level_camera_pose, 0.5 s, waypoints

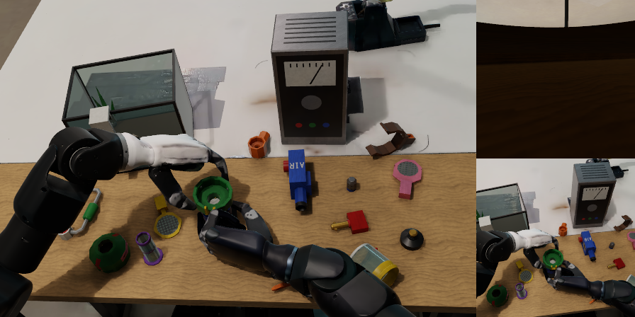R -133 677 461, -38 21 90, -92 -1 -38, 47, tips -18 69 182, -20 138 190, -26 87 129, -44 91 126, -64 96 121. L -142 632 465, 34 87 -36, 75 -2 66, 59, tips 9 85 159, 9 169 163, 19 114 109, 36 109 105, 54 114 103. Camera 710, -11 76 64, 99 14 0
R467669365462521590408499462047t500500500i500500500m500500500r500500500l500500500 L464658366534587464575498566059t500500500i500500500m500500500r500500500l500500500

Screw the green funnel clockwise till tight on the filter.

R467673364463524590408500462000 L465658366519587455592499538015
